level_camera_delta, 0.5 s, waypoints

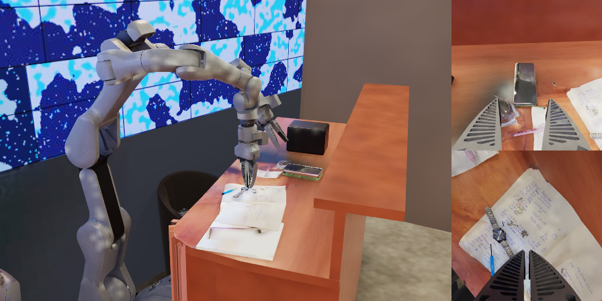R 92 775 1734, 4 100 -6, 64 -7 -77, 8. L 247 700 2018, 53 81 -25, -41 -1 -91, 95. Camera 837, 0 34 94, 100 0 0

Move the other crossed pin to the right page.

R505504560503478502501 L500500500500500500501
